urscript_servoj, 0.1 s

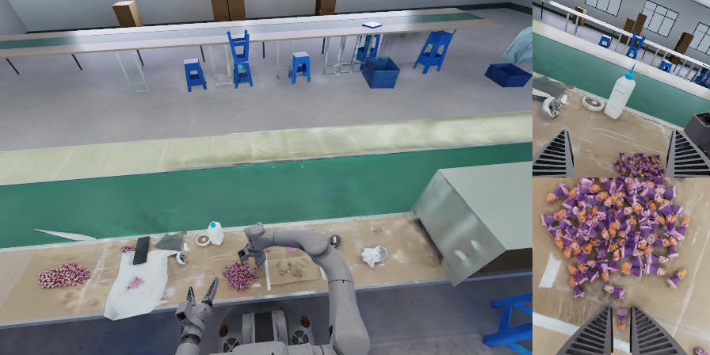R joints 20 -10 -115 -79 29 -42 56, 505 5 19, 0 0 -100, 94 34 0, 22. L joints 141 -18 -9 -168 -18 31 -12, 357 248 209, 93 -3 -35, 10 -93 34, 119. Camera -69 -30 1291, 70 -4 -72, -9 -100 -3
servoj([0.3432, -0.1832, -2.0056, -1.3737, 0.5092, -0.7374, 0.9804]) # right
rq_move(209) # right
servoj([2.4672, -0.3097, -0.1506, -2.9284, -0.3123, 0.5469, -0.2115]) # left
rq_move(2) # left

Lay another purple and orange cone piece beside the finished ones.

servoj([0.3430, -0.1818, -2.0058, -1.3688, 0.5087, -0.7347, 0.9821]) # right
rq_move(255) # right
rq_move(0) # left
